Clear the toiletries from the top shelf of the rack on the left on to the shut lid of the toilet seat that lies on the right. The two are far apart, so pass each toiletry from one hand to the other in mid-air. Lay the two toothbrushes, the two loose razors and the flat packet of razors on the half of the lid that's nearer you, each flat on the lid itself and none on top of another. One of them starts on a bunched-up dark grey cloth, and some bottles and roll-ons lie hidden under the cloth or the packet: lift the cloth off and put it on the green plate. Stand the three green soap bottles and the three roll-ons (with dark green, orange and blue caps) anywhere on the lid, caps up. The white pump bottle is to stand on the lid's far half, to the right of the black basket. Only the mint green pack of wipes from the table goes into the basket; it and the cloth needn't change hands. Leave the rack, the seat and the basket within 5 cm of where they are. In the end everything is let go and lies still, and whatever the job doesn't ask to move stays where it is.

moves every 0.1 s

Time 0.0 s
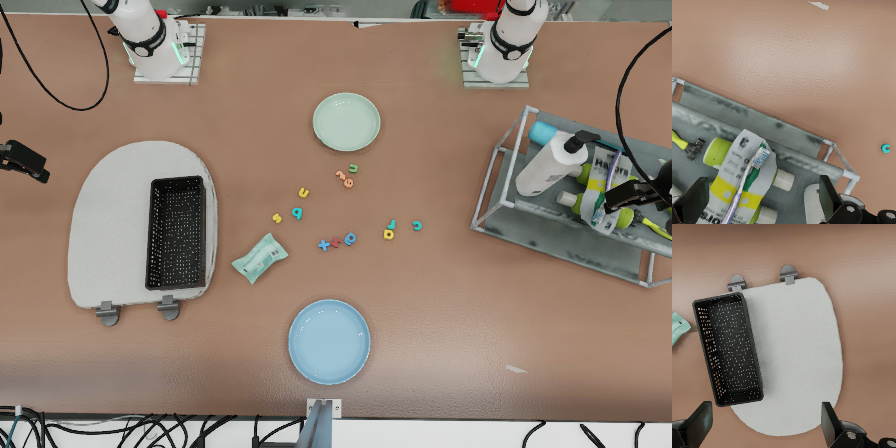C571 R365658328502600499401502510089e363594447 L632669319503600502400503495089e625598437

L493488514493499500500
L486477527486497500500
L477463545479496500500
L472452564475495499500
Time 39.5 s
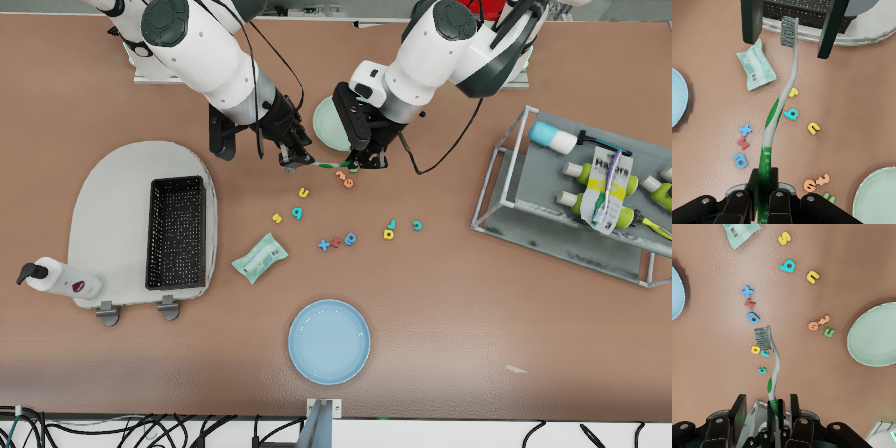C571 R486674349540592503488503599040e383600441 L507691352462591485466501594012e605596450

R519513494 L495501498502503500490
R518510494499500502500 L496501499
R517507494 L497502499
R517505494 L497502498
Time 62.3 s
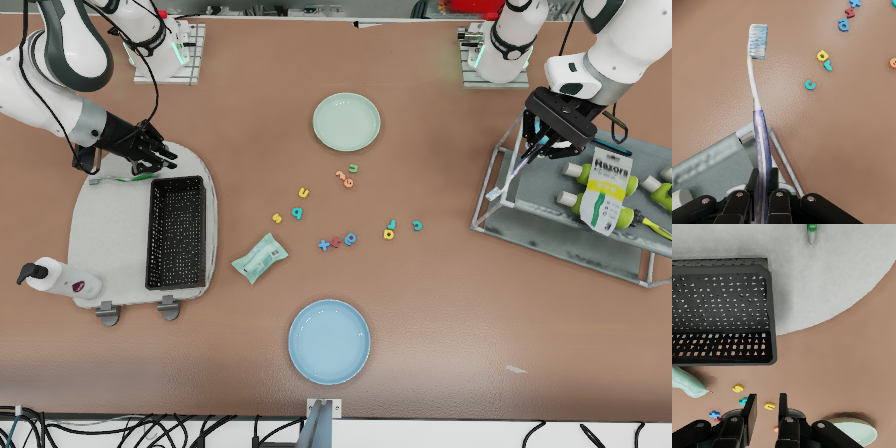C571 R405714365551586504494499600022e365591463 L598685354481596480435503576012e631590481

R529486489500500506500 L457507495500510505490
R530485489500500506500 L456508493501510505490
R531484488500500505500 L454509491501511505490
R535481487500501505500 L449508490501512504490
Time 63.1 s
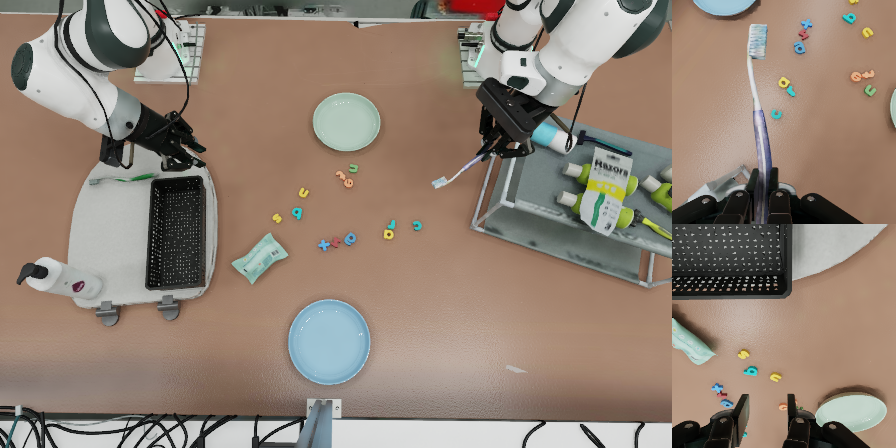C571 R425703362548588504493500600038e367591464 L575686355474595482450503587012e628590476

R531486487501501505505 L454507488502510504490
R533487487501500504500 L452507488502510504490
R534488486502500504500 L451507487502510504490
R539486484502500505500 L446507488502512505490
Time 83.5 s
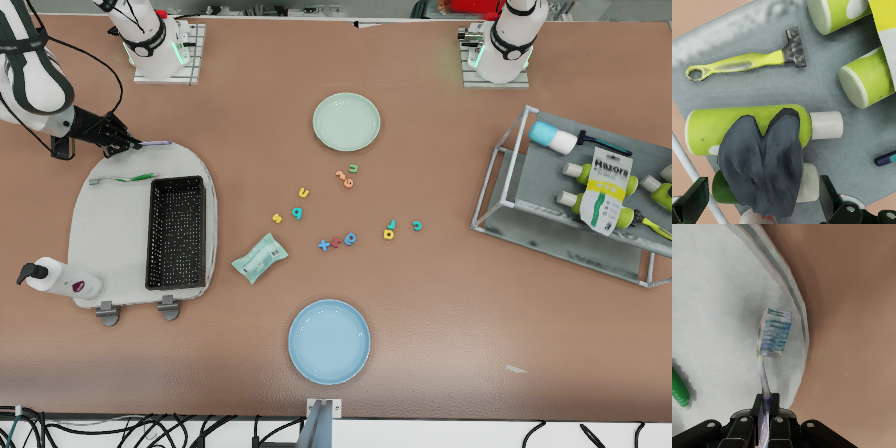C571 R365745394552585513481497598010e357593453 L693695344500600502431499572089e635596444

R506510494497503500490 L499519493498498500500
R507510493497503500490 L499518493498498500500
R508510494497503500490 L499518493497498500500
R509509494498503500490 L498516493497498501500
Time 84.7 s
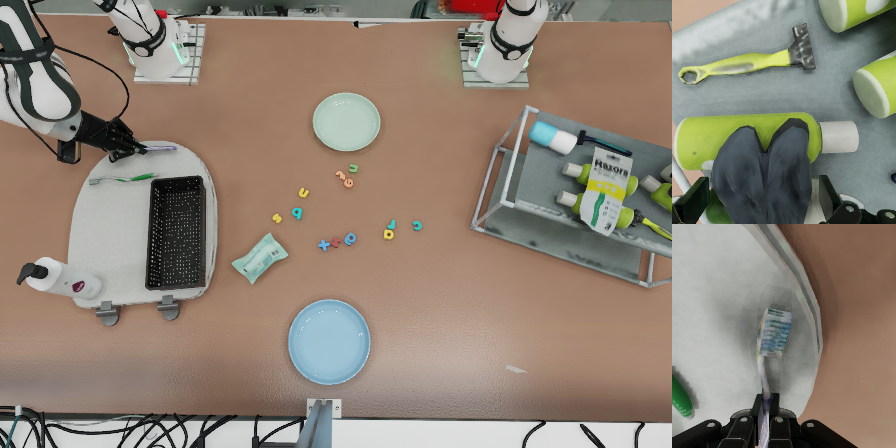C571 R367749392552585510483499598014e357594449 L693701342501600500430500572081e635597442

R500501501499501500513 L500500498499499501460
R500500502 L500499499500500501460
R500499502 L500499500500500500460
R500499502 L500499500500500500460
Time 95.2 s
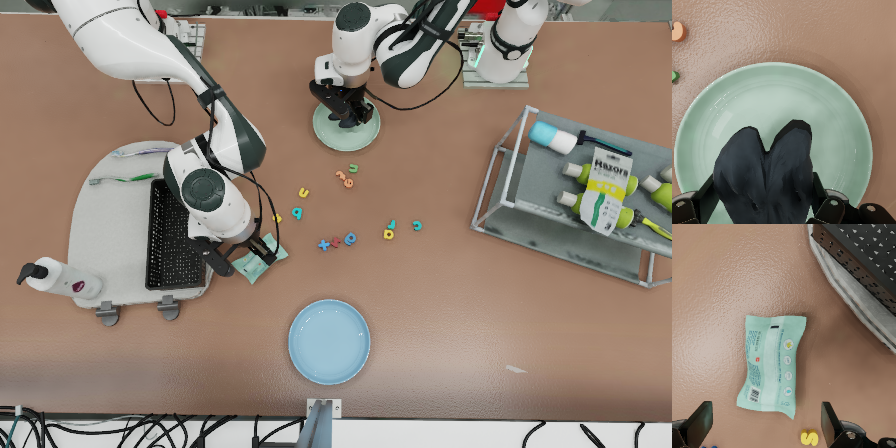C571 R451737319505600502428502570089e389624413 L510745419500600501429499570074e593601447

R497526493499501505500 L491511502
R497525493499501506500 L493510501
R497524493499501506500 L495508500
R497522493499501505500 L497507498
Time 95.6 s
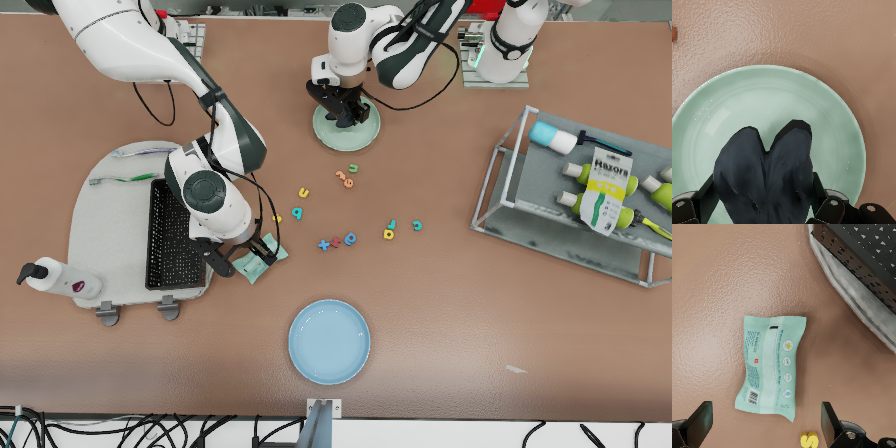C571 R451738319504600502428502570089e389625413 L508746420500600502429499570074e591602446

R497521492499501505500 L499506498
R497521492499501505500 L499506498
R498520493499501505500 L500506498
R500516495499500503500 L499505499
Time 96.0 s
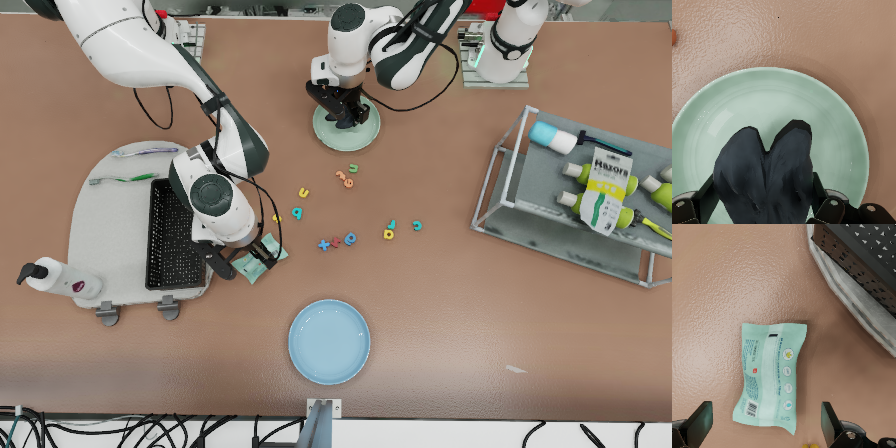C571 R450742318501600501429500570089e390627412 L508747419500600500429500571074e591603446

R501510497 L499504500
R500502499 L499502500
R499497500
R498495501
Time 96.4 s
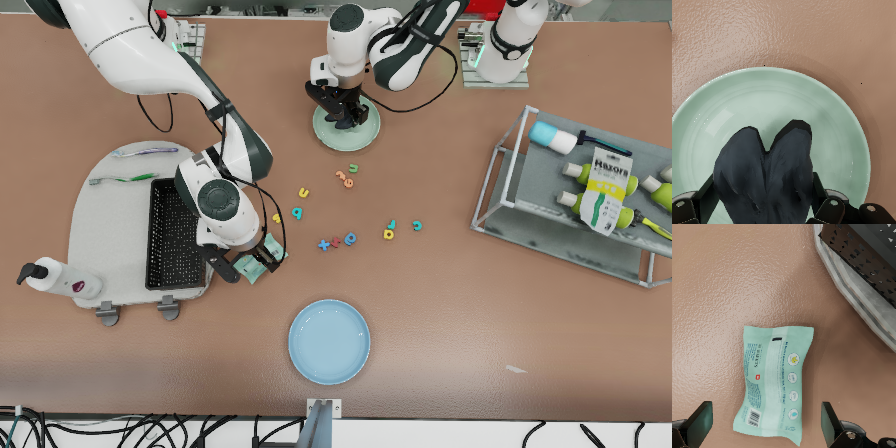C571 R451744317500600500429500570089e392629410 L507748419500600499430501571074e590603445

R498495502
R498497503
R497497504
R497497504
R497497504
R497498504
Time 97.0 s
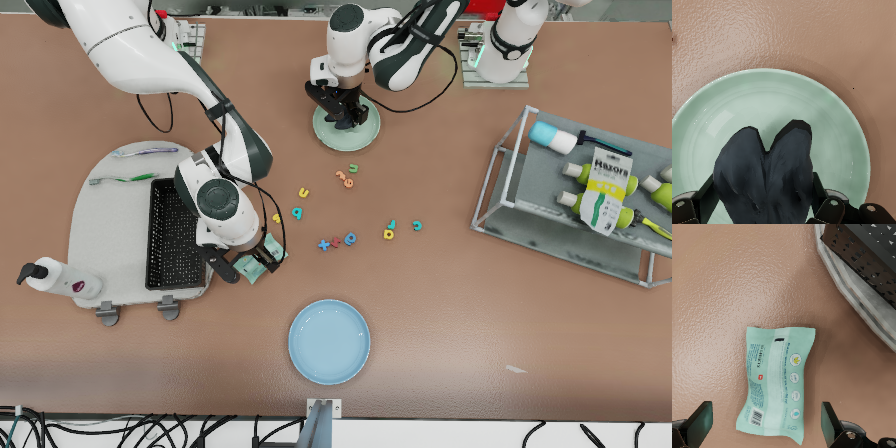C571 R451744316500600500429500570089e392629411 L507748419500600499430501571074e590603445

R497499504
R497500504
R498500503
hold
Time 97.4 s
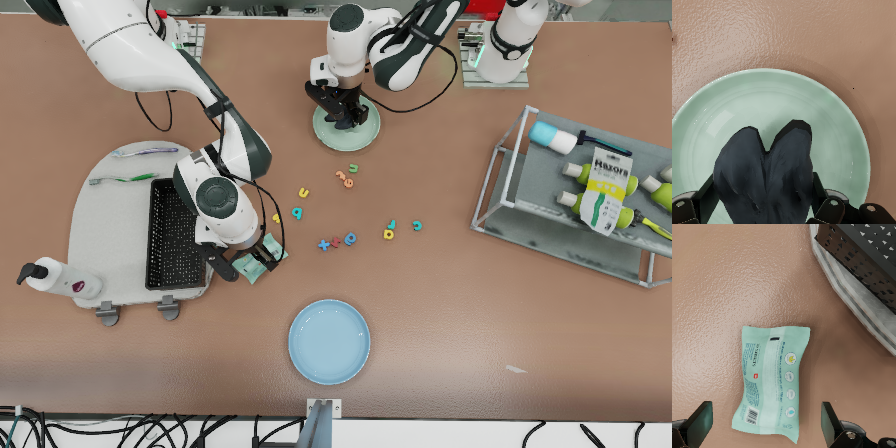C571 R450743317500600500429500570089e391628411 L507748419500600499430501571074e590603445

hold
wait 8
R501513498500503500500 L502507500
R501524498500505500500 L502514500
R501532497500507500500 L502519501
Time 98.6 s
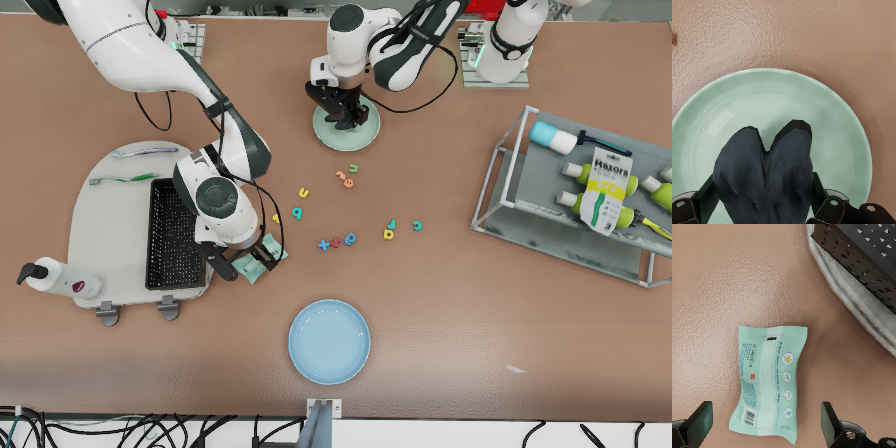C571 R450745318500600500430500571089e391629411 L508749419501600499430501571074e590604445

R501529496500506500500 L502518501
R501529495500505500500 L500519502
R502525495500503500500 L499518502
R502522494 L499517502
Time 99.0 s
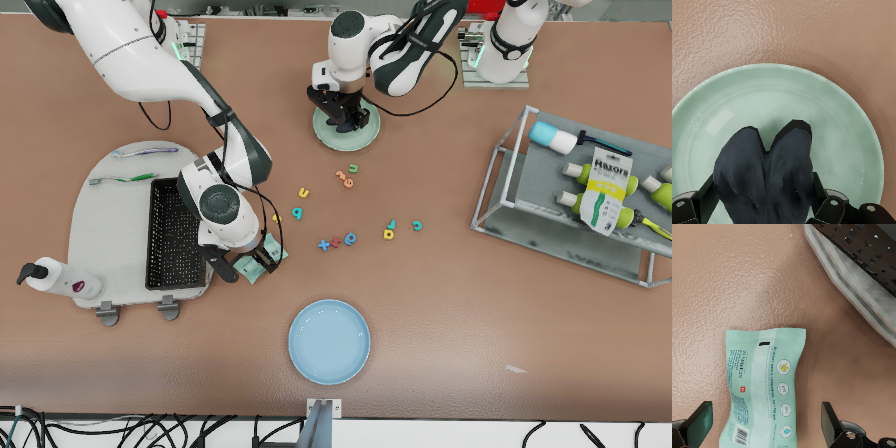C571 R449752318500600501432499573089e392631409 L508752419501600499430501571074e588605443

R503520494 L498515502
R503518493 L498514502
R503517493 L498513501
R503517493 L498512501
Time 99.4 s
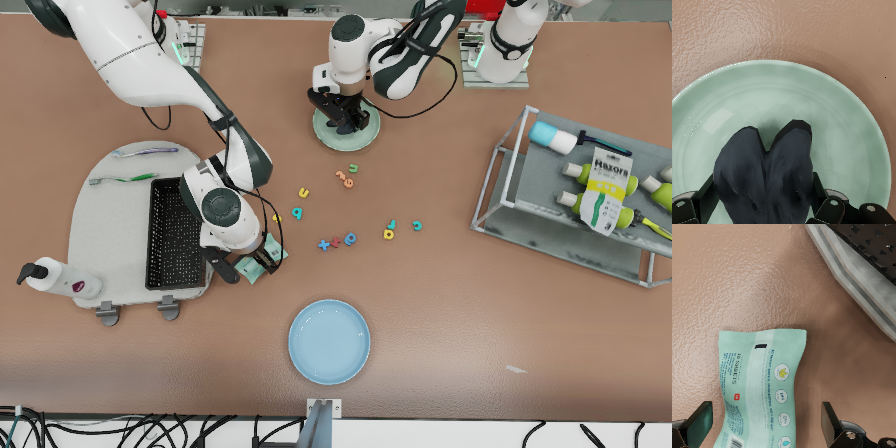C571 R449755319500600501432499573089e392633408 L509755419501600499430501571074e587606442

R503517492 L497512501
R503516492 L497511501
R503513492 L497510501
R504510492 L497508501
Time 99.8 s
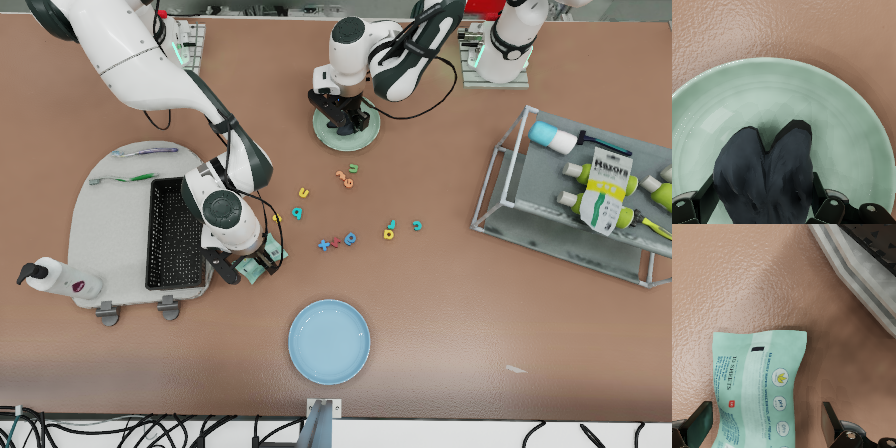C571 R449758319500600501432499573089e392634408 L509756419501600499430501571074e587607442

R504508492 L497507500
R504507492 L497506500
R504507492 L497506500
R503507493 L497506501
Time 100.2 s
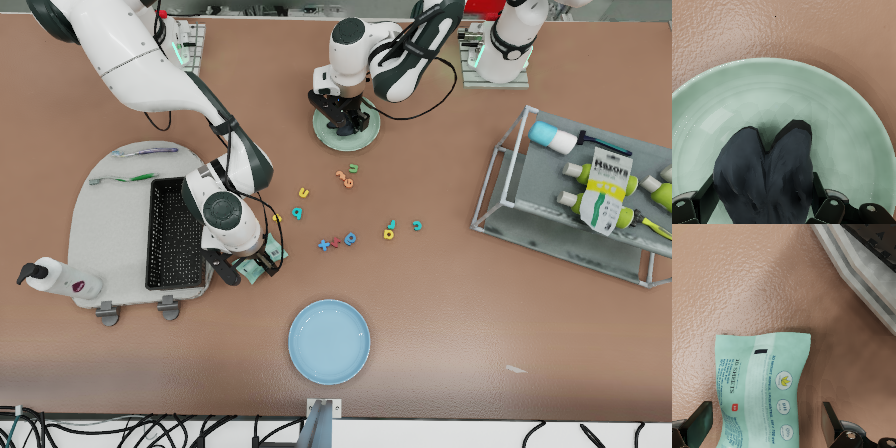C571 R449758318500600501432499574089e393635407 L509757419500600499430501571074e586607442

R503506495499502501460 L497505501501500500515
R502504497500501500460 L497503500501500500515
R502501499500501500460 L498500499500500500515
R500498500500500500460 L498499499500500500511
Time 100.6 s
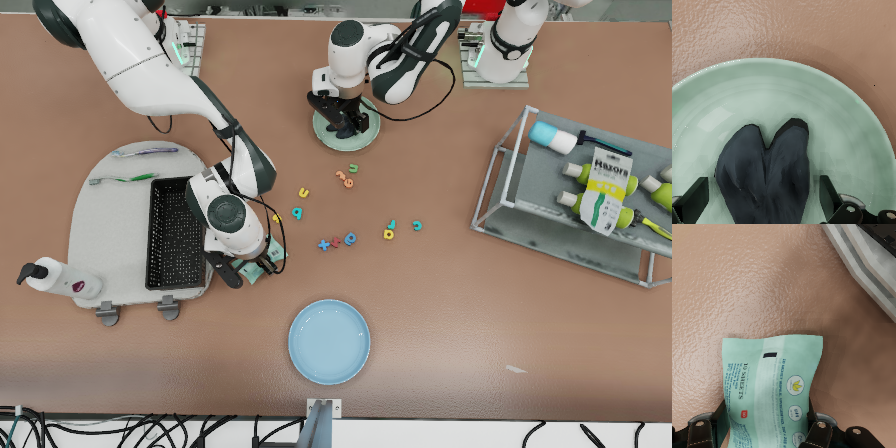C571 R450760316500600500433500574059e394637407 L508758419500600500430500571089e585608441

R500500500500500500460 L500500500
R500500500500500500460 L500500500
R500500500500500500460
R500500500500500500460
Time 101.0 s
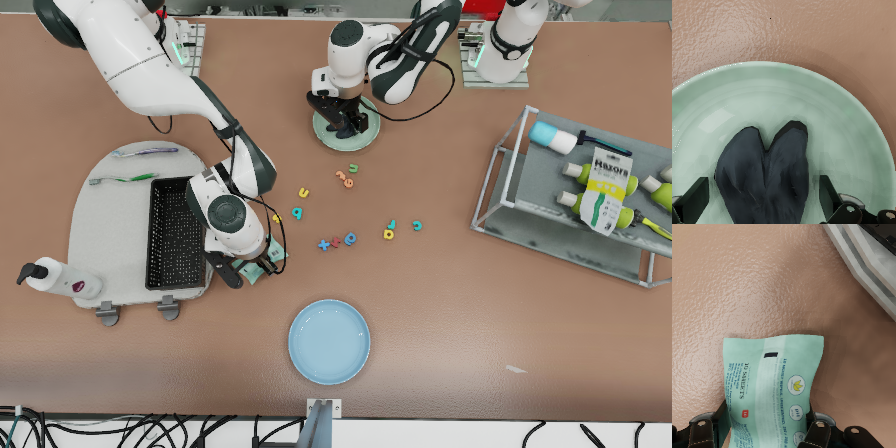C571 R451759316500600500433500574059e394637407 L507758419500600499430500571089e586608441

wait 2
R499491501 L503483499
R499482501 L505466498
R495468503500498500490 L522452489500498499500
R491456506501496500490 L539442481501497499500
R484452511501493501490 L552444477501497499500
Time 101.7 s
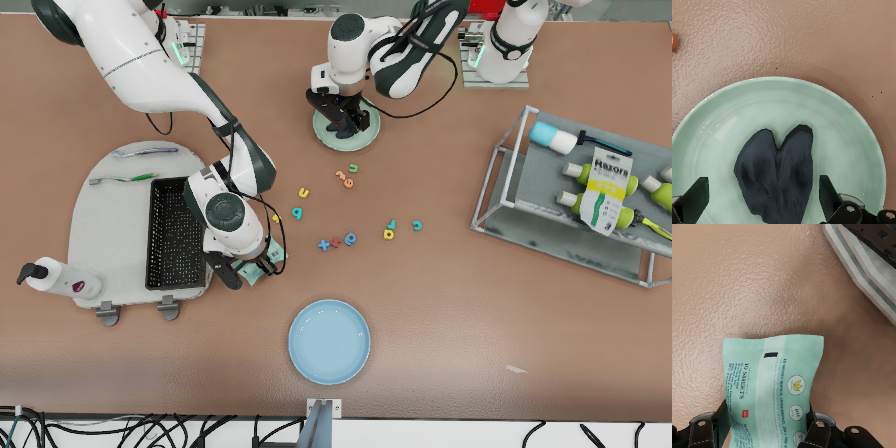C571 R451754314500600498433501574059e393635408 L509749415500600499428500569089e590604444

R478454515502490501490 L559452478501497499500
R473459519502488500490 L560461483501498499500
R476472520502490500490 L547473494
R476475522503489500490 L544475496502499499500
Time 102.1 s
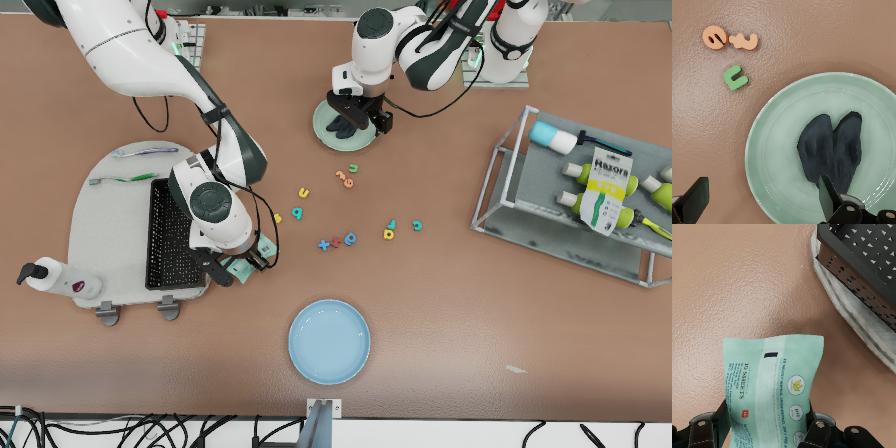C571 R446745314499600498428501569059e391629410 L521739407500600499426501567089e600597450

R476475524503488500490 L543475495503498499500
R476472524503487499490 L546472491503498499500
R479475522502489499490 L539475493
R478473523502489499490 L541474491501498499500
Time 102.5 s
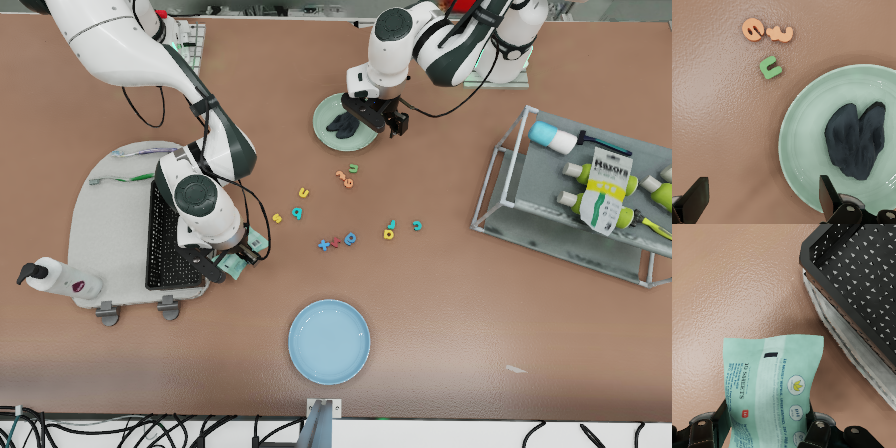C571 R441740316499600498422501562059e387624413 L530734402502600500425501566089e605595455

R477472524502488500490 L543473492
R475470525502487500490 L547471490502498500500
R479474523502489500490 L540476494
R478473524502489500490 L541474492502498500500
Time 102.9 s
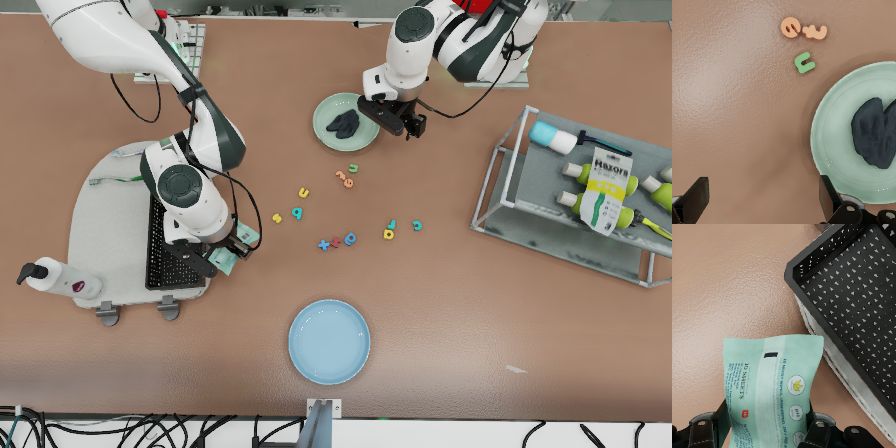C571 R437735318499600498417500556059e384619416 L539729397503600500423502564089e609592460

R477473525502488499490 L542474493
R475471525502487499490 L545472491502498501500
R479475523502489499490 L537477495
R478474524502489499490 L538476495502498501500
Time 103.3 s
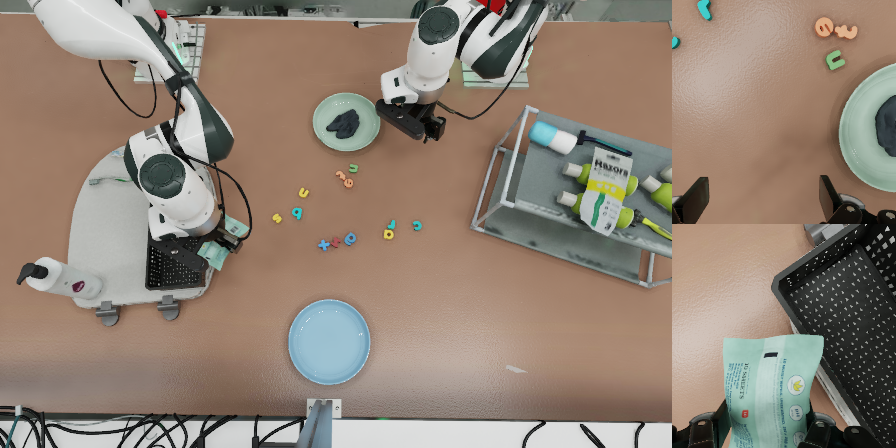C571 R431730320499600498412500548059e381614419 L549723391504600501422502562089e613591464

R479473525502488499490 L539475495502498501500
R477472526502487499490 L542473493503498501500
R481476525502490499490 L534477496502498502500
R480475525502490499490 L535476495502498502500
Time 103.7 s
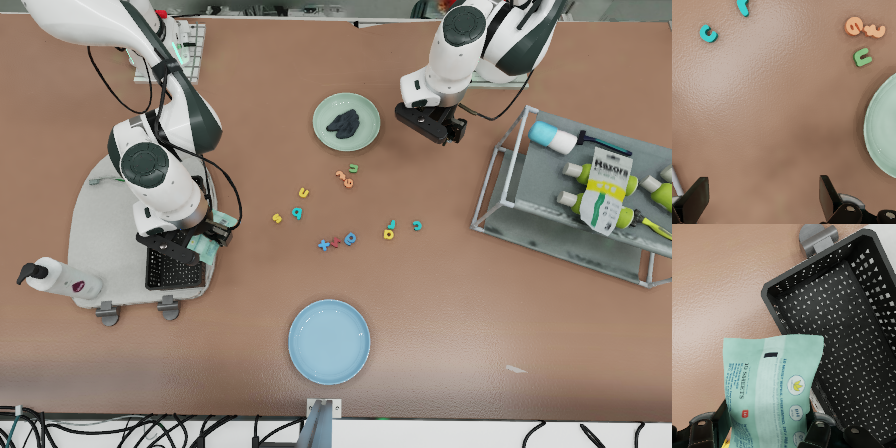C571 R426724322499600498408499540059e378610422 L559717386505600501420503560089e616590468

R480474526503489499490 L535475495502498502500
R478472527503487499490 L539473493503498502500
R483476525503489498490 L532477497503499502500
R482475525502489498490 L532475495502499502500
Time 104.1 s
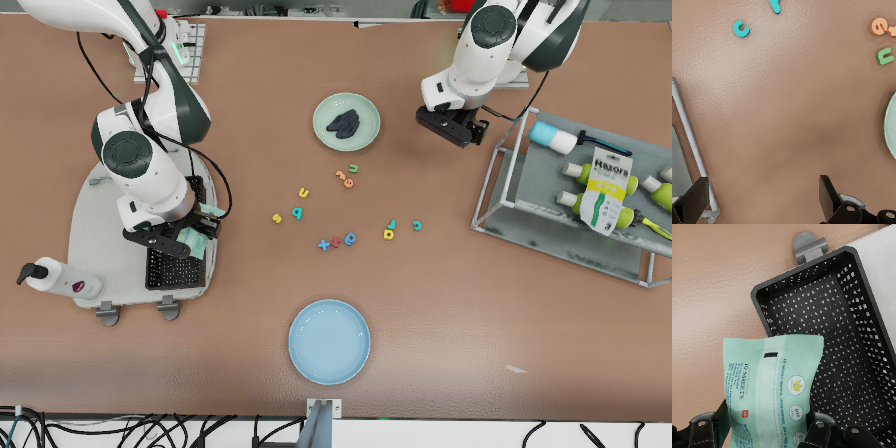C571 R421719323497600498405498532059e376607426 L568712382505600502418503557089e619590471

R482475526502489497490 L532474493502499502500
R480473527502488497490 L536471490502499502500
R484477526503490498490 L530476493
R483475526502490498490 L532475492502499501500
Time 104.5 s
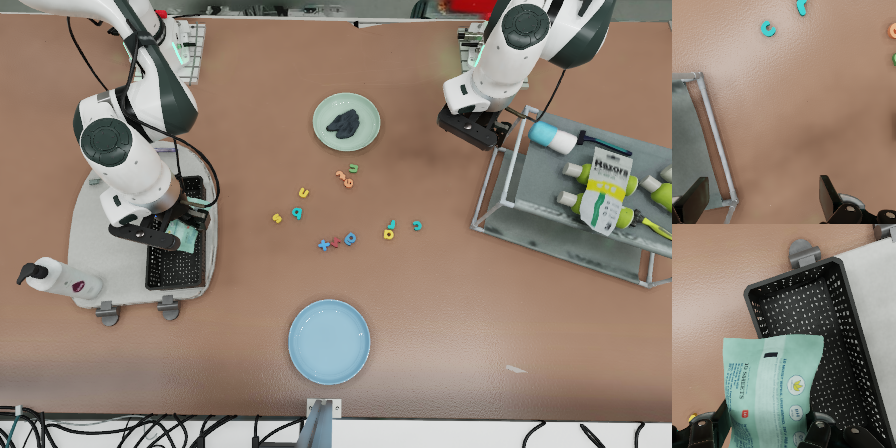C571 R416714325497600498403498523059e374604430 L577707377504600503417502555089e621590473

R483475526502489498490 L533474492
R481473527502488497490 L537472489502499501500
R484478525503490497490 L531476492
R483478526502490498490 L533475491501500500500
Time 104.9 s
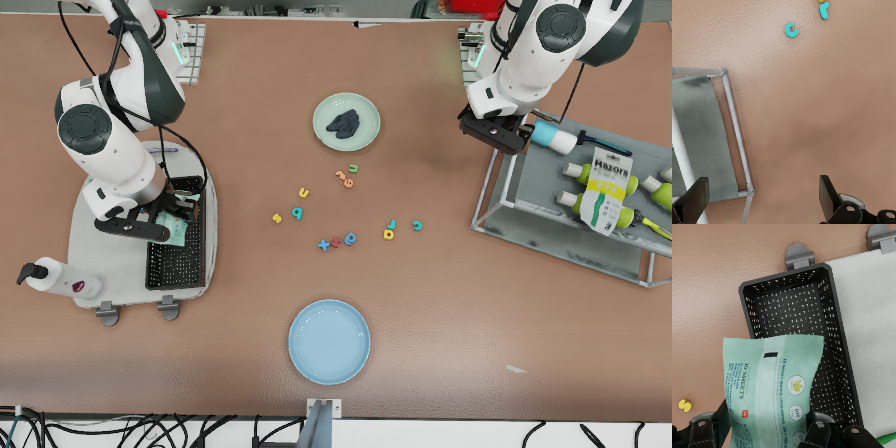C571 R411708327497600499401498515059e372601434 L585701372503600504415501552089e622590473

R482479526502489498490 L535474491501500500500
R481478527502487498490 L538472489502500499500
R485481525502490497490 L531476493
R484486525502490497490 L533476491
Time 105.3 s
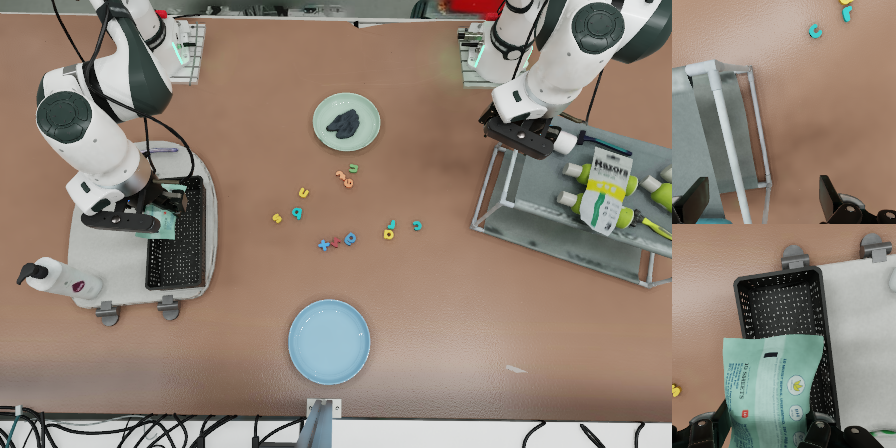C571 R406704329497600499400497506059e370599438 L595696367504600505413501550089e623590473

R483492526502489497490 L534477490501501500500
R480496527502488498490 L538476487502500500500
R484497525502490498490 L530481491
R488505522501492498490 L532484488
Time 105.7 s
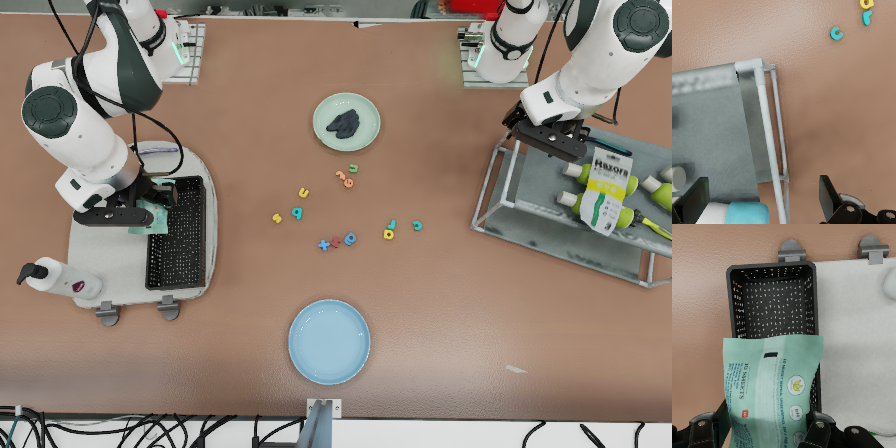C571 R401704332497600500400497498059e369597440 L604690363504600505412502548089e624590472

R492513520501493497490 L533487486502501500500
R493520518500494497490 L538488482503500500500
R495516516500495497490 L530492486503500500500
R496519514500496497490 L532494484504500500500
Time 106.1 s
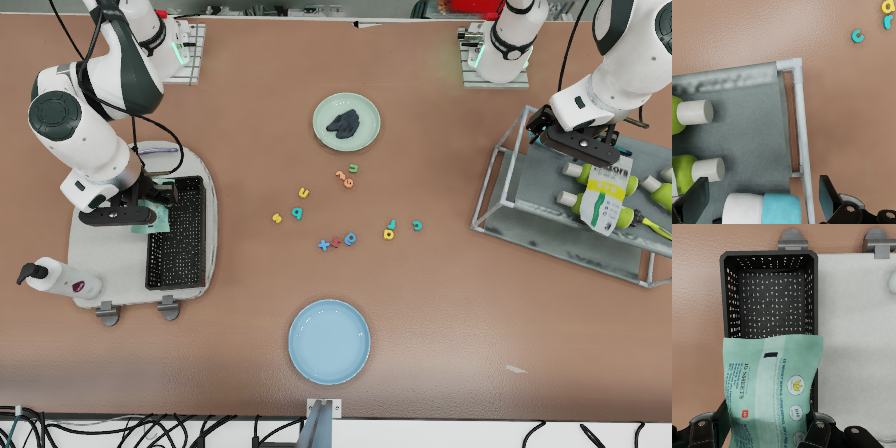C571 R400709334497600500400497494059e369597441 L614687358505600504411502545089e624590470

R498521511500497497490 L533497482504501500500
R498526510500497497490 L538497479504501500500
R498522508500497497490 L530498483503501501500
R498524507501497498490 L532499483503501501500
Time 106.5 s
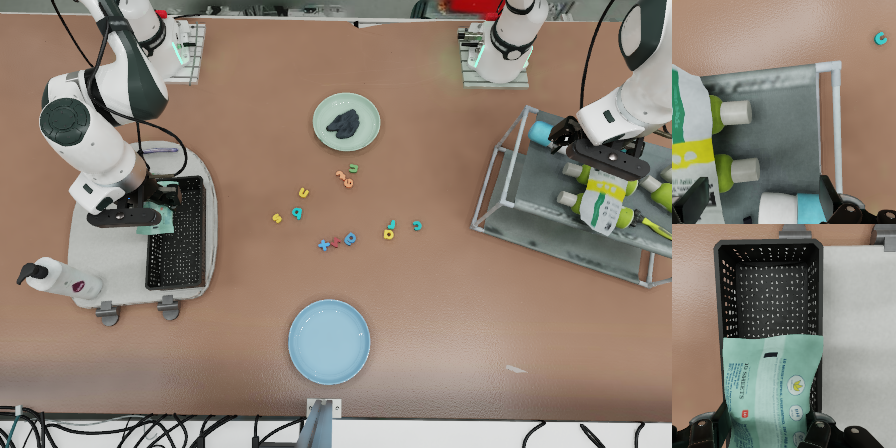C571 R400716336498600500400498494059e369598439 L624686352505600506410502543089e625590464

R498525506501497498490 L533501482503501501500
R498527506500497498490 L536501481503501501500
R498523505500497498490 L530500485503501501500
R497521506500497499490 L527500486503501501500
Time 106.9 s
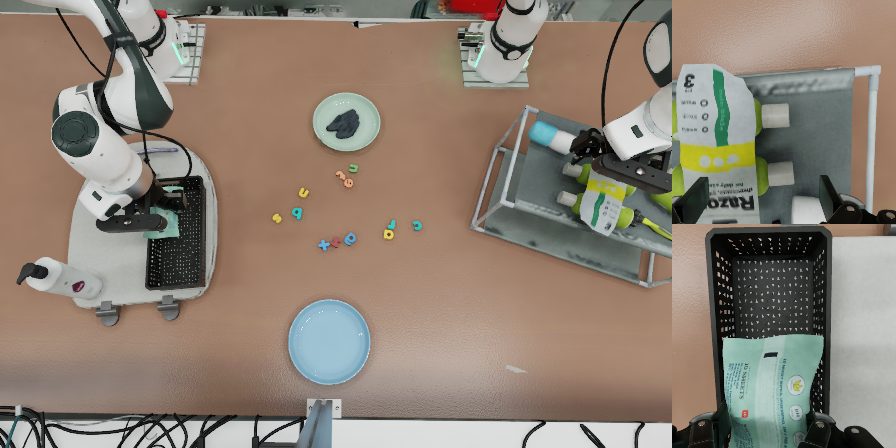C571 R400723336499600500400499494059e369600436 L634687347505600506409502541089e626591459

R497517506 L522500488503501501500
R497514505 L519499490503502501500
R496512505 L517498492503502501500
R496510505 L515498494503502501500
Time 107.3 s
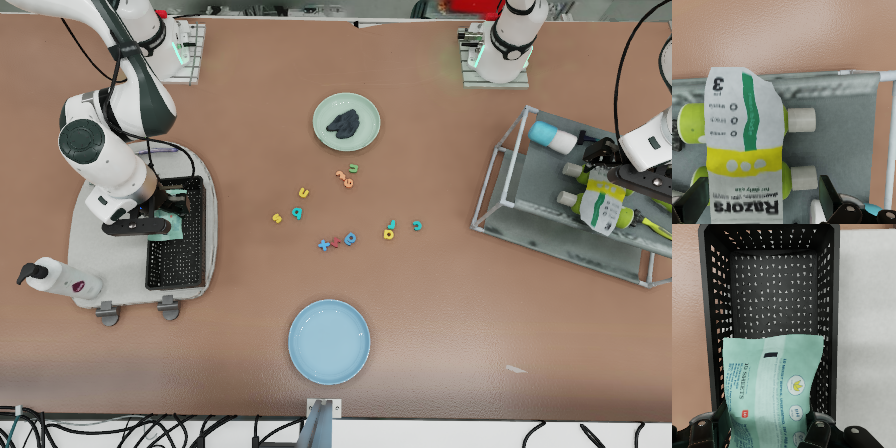C571 R400728336500600501400500494059e369601434 L640688343505600507408502539089e626592454

R495509505499497500490 L513498495503502501500
R495508505499497500490 L511498496502503501500
R495507506499497501490 L510498497502503501500
R495507506500497501490 L510498498502503501500
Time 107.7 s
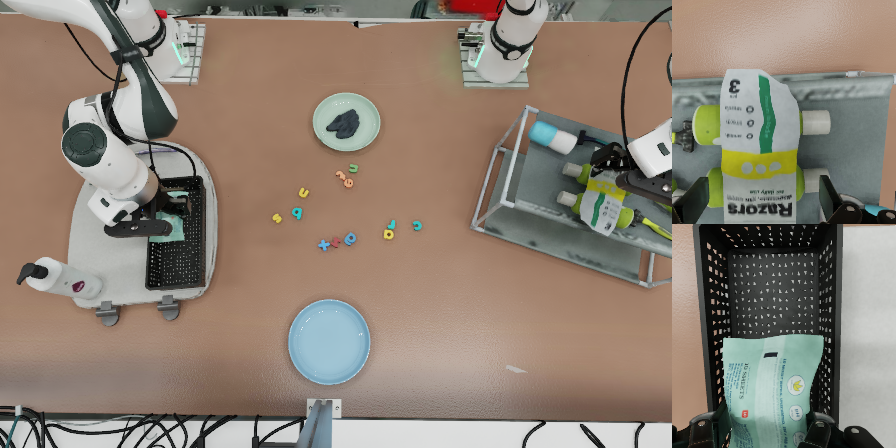C571 R400730336500600501400500494059e369601433 L643688341506600507408502539089e627593452

R495506506500497501490 L510498498502503501500
R495505505499497501490 L508498499502503501500
R495503504499497501490 L505498500502503502500
R495502505499497501490 L503498501502503502500
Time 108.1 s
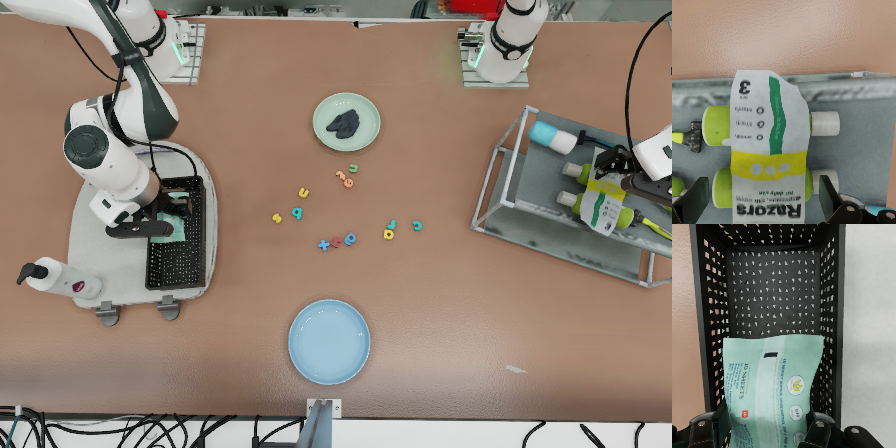C571 R400731336500600501400500494059e369602432 L645688340506600507408503539089e627593451

R495501505499497501490 L502498502502503502500
R495500505499497501490 L501497503502503502500
R495500505499497501490 L501497503502503502500
R495500505499497501490 L500497503502502502500
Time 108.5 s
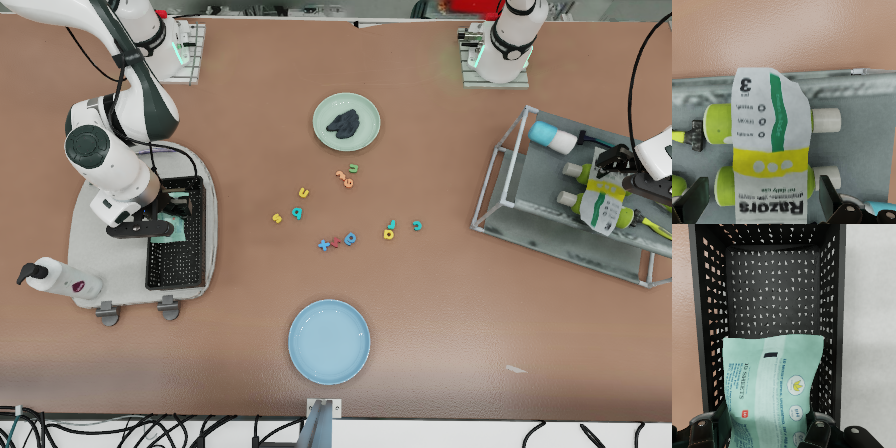C571 R400732336500600501400500493059e369602432 L646688341506599508408502540089e627593450

R496499505 L499499501
R497497504 L497500500
R497495503 L496501499
R497494502 L495501499
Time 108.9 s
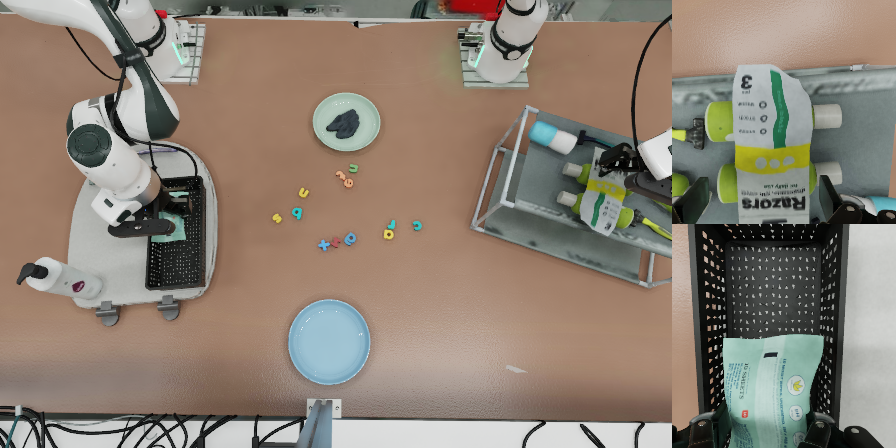C571 R400732337499600500400499491059e369602432 L646687341506599509409501541089e627593450

R498495502 L496501500
R499496502 L497500500
R500499502
hold
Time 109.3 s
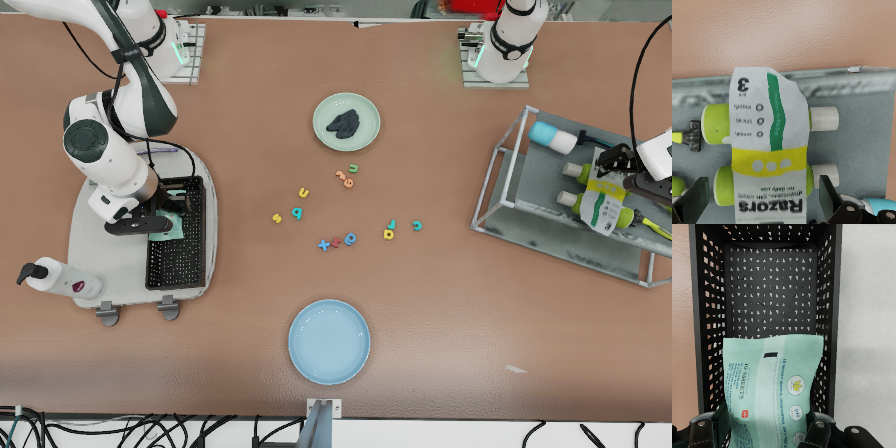C571 R399731337499600499400499491059e369601434 L645688341505599509409500541089e627593450

hold
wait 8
R501513499 L499510500
R502522499 L499519499
R502529499 L499526499501500499500
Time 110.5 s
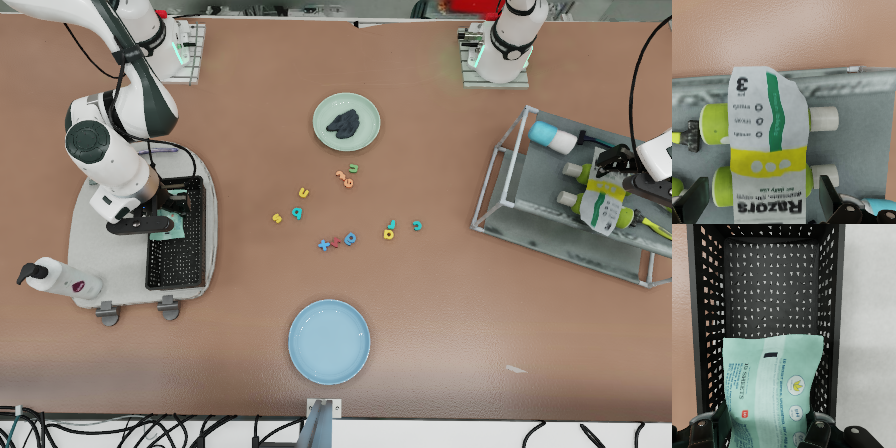C571 R399733338499600500400499491059e369601433 L645689341504599510409500541089e627593449

R502526497 L499525498
R502525496 L499524497
R501522496 L499521497
R501519495 L499519498
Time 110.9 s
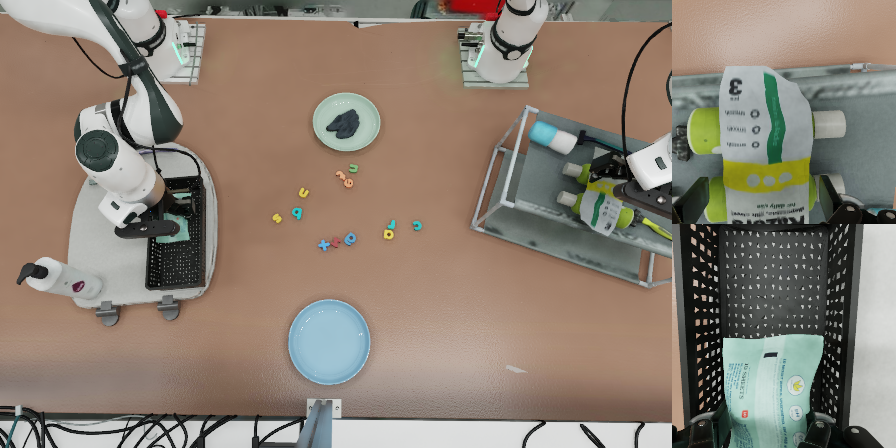C571 R400739338500600501400500490059e369603429 L645695341504599512409499541089e627594447

R500517495 L499517499
R500516496 L500516499
R499515496 L500515499
R499515496 L500515499
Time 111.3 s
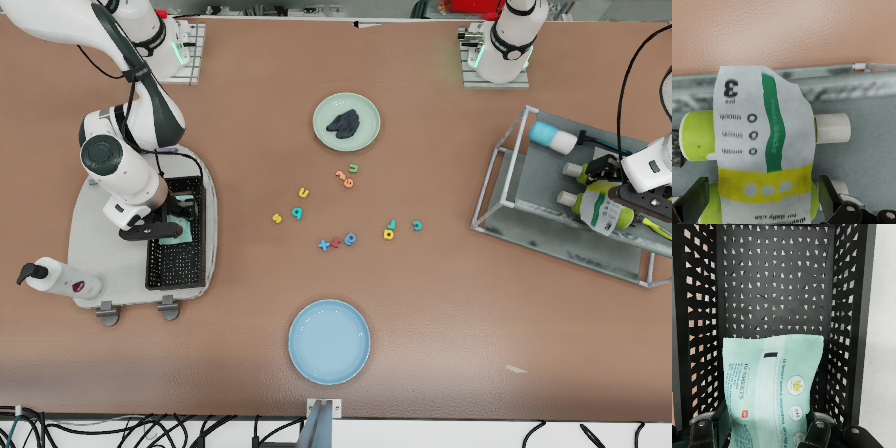C571 R400743338500600501401500489059e369605428 L645698341504599512409499541089e627594446

R499515496 L500516499
R499512496 L500513499
R499509496 L500510499
R499507496 L500508499
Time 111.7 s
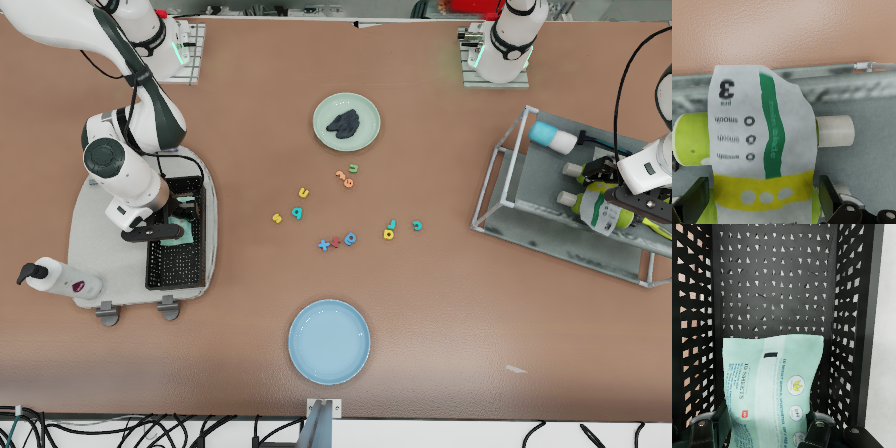C571 R400745338500600501401500490059e369606426 L645700341504599512409499541089e627595446

R499505495 L500506498
R500505496 L500505499
R501504497 L500503500
R502502498
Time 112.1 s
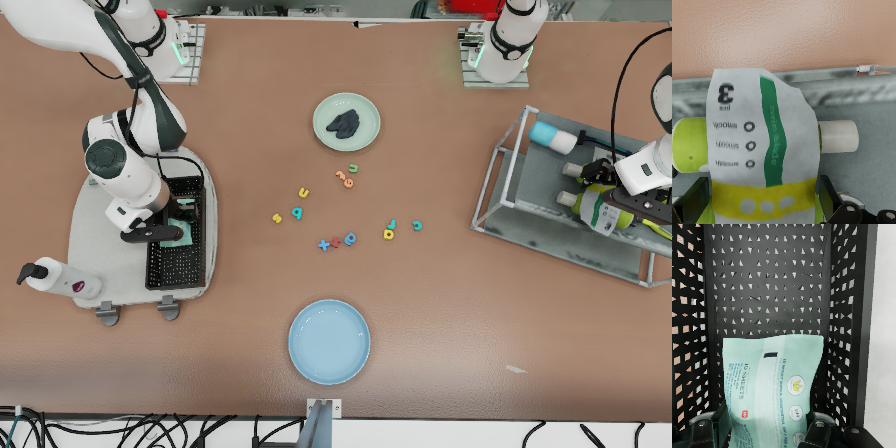C571 R399746337499600500400499491058e369606426 L645701341504599511409500541089e627595446

R502500499500500500514 L500499501499499499460
R501499498500500500512 L500499501500499499460
R500499498500500500512 L500498501500499499460
R499499499501500500507 L500498502500500499460
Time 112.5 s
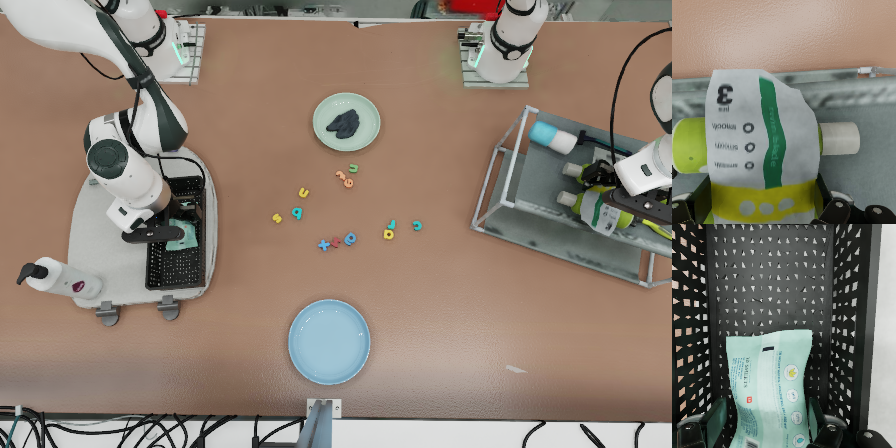C571 R400746337499600499400499491071e370606425 L645702340505599510409500540079e627595446

L500498502500500499460
L500498502500500499460
R500501502 L501498502
L501498502
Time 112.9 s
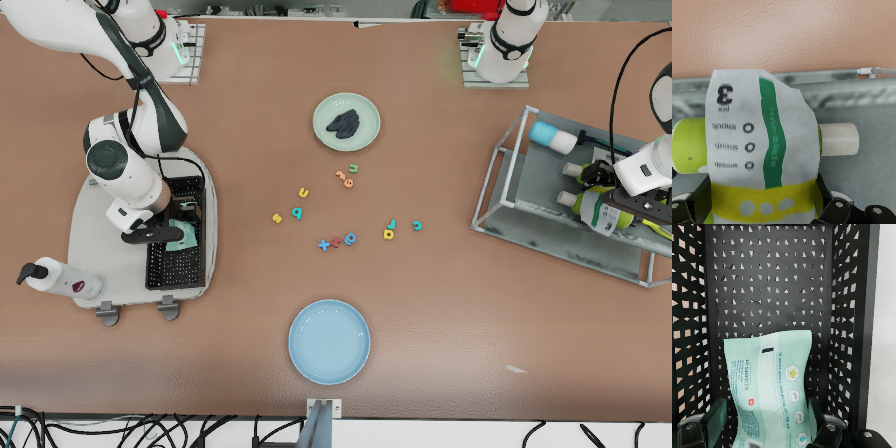C571 R400746337499600500400499492070e370607425 L645702340505599510408500540079e627595446

L501498502
L501498502
L501498502
L501499501
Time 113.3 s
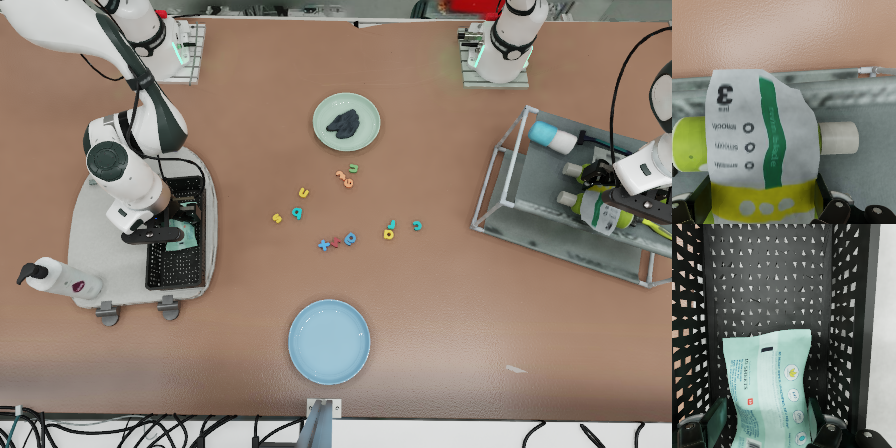C571 R399746337499600501400499492070e370607425 L645701341505599510408501540079e627595446

hold
hold
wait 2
R501485501 L497483500500499500490
R502471501 L493466501500497500490
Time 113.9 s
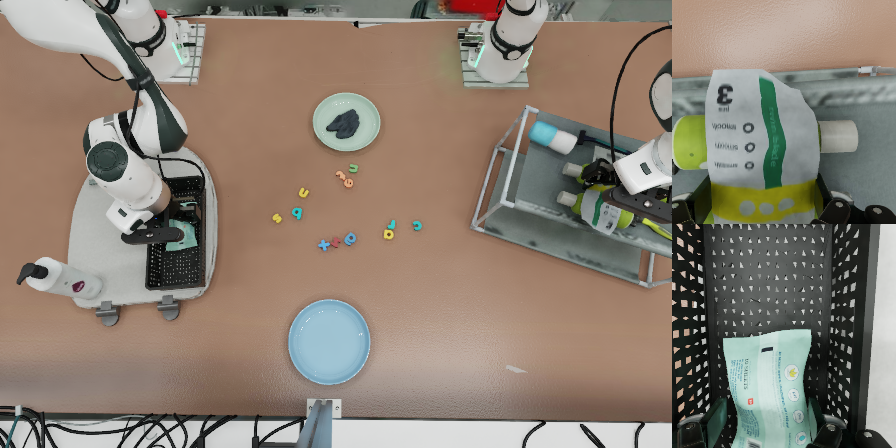C571 R400746337499600501400499491070e370606425 L645700341505599510408501540079e627594447

R511461502501505500500 L479465502501492500490
R518454505501510499500 L466469503501486500490
R522455508502512499500 L460480502501485501490
R527460511502515498500 L454491502501483501490
